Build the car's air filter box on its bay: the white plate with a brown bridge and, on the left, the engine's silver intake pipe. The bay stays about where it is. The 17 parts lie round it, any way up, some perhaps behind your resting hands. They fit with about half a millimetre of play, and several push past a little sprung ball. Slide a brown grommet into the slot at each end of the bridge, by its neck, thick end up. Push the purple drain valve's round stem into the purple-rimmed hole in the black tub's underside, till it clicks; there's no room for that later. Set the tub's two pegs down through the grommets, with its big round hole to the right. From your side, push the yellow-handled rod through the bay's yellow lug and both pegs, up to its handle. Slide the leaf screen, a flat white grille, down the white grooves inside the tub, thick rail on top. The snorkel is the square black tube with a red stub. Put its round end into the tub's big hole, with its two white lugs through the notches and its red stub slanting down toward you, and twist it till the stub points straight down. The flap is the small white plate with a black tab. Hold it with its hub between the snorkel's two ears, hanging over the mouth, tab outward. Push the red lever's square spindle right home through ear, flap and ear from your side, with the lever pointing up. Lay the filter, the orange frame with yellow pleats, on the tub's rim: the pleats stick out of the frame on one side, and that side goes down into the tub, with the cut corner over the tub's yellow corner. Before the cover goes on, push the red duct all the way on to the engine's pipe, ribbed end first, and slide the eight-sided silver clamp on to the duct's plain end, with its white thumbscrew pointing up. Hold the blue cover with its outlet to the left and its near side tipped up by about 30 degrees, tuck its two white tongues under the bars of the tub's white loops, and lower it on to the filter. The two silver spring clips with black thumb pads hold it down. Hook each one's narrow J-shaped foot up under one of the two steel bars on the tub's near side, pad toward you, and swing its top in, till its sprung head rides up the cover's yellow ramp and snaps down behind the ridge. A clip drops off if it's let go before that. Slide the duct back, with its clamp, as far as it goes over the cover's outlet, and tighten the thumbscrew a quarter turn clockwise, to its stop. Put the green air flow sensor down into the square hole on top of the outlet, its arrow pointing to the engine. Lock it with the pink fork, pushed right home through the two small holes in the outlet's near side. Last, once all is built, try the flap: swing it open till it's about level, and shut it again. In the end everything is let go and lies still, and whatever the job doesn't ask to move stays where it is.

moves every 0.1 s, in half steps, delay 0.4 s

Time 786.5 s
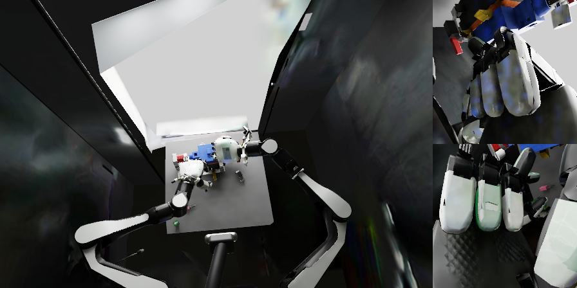C564 R506746360490599486599511505032 L488760337578560516483496598041

R499484508 L544504502511520524500
R496500495 L546504501511520524500
L546506501510520523500
L546506501510522523500
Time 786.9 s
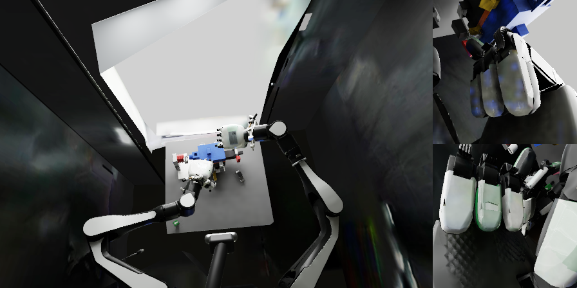C564 R509736366483595472599517500032 L493761337569571512495488599030

L544508502510522523500
L543512500511520524500
L542516499509520526500
L545516496508522524500
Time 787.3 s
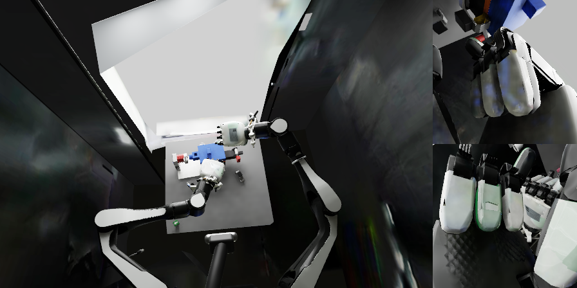C564 R509734367482594472598518500032 L499762338557582509512481598029

L545516496510522523500
L543516497510520523500
L542516499508520524500
L540518500509522526500
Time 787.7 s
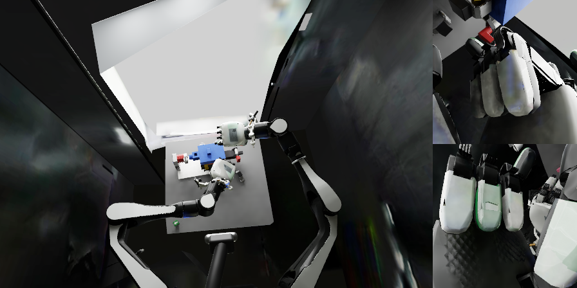C564 R509734366483594472598518500032 L507764338540591509531478592029

L540520500511522524500
L540522497508520524500
L538522497508520524500
L536522498508520524500
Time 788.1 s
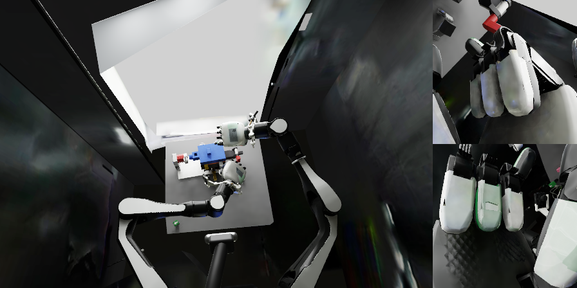C564 R509734366483594472598518500032 L512766339526596511546478586029

L534526499508522524500
L533526500508520524500
L530528500508520524500
L527530499510520523500
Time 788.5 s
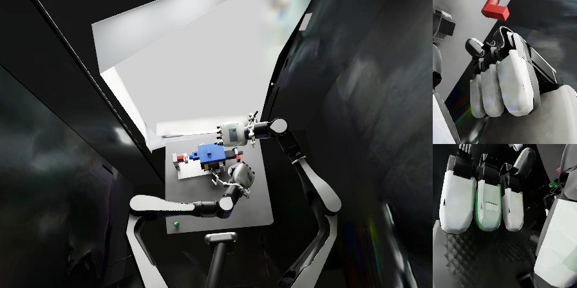C564 R509734366483594472598518500032 L518769339508598517562482576029

L527530499511520524500
L524534499509520526500
L526538501508520524500
L520540503505514516500
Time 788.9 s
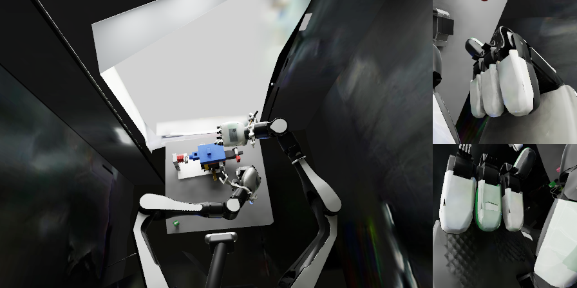C564 R509734366483594472598518500032 L523774340493597524575489565029

L514536502502506509500
L508528504
L508522504501504502500
L507520502501504502500
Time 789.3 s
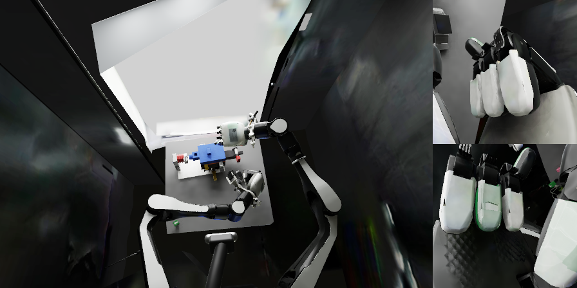C564 R509734366483594472598518500032 L527780341481593532584498555029

L504520502500502503500
L504518502501502504500
L504516502
L506510501
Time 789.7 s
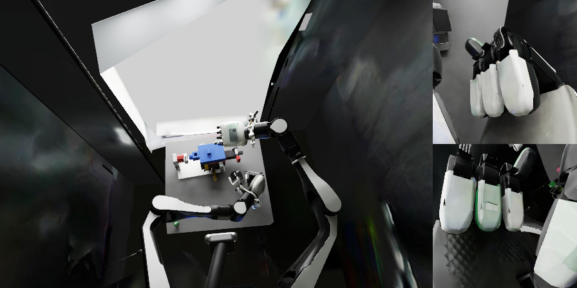C564 R509734366483594472598518500032 L528784342480592533585499553029

L503504500
hold
hold
hold
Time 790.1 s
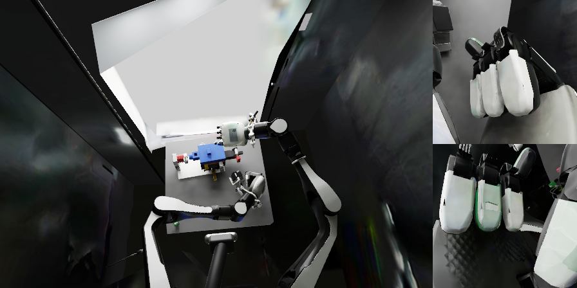C564 R509734366483594472598518500032 L528786342479592534585500553029

hold
L494514505
L487524510
L483526508501502502500
L492524503
L501520502
L503516500500502500500
